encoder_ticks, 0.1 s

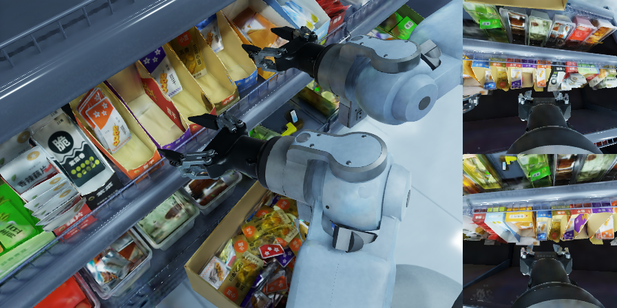R joints 14 49 -70 116 -91 -10 -80, 594 -134 700, 93 -11 -35, 11 99 -2, 70. L joints 42 -70 16 -123 127 -34 83, 529 121 702, 90 22 -37, -22 98 5, 75. Camera 228 291 1179, 38 -37 -85, -69 -72 0
2208,2601,1248,3367,1007,1936,1141,70,2525,1253,2225,654,3493,1662,2989,75

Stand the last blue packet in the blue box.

2207,2600,1248,3380,1003,1934,1128,70,2525,1253,2225,654,3493,1662,2989,75
